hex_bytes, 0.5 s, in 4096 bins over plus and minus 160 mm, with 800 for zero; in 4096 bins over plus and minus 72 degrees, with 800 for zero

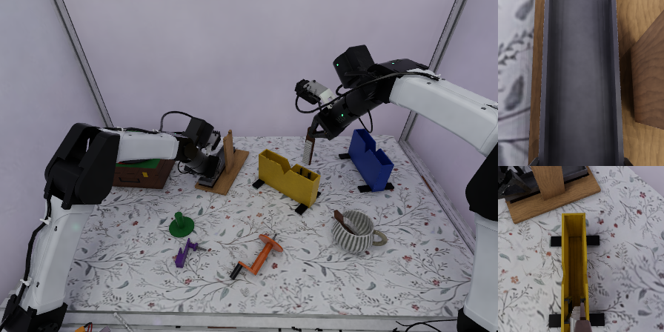R 157 409 601, -45 79 42, 66 -2 75, 10. L -139 616 692, 20 83 53, 94 -1 -34, 47. Camera 654, -1 65 76, 100 2 0

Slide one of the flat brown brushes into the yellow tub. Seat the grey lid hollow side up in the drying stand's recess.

80C7F07F78078077FEFFF8028078048047FE7FCF9A
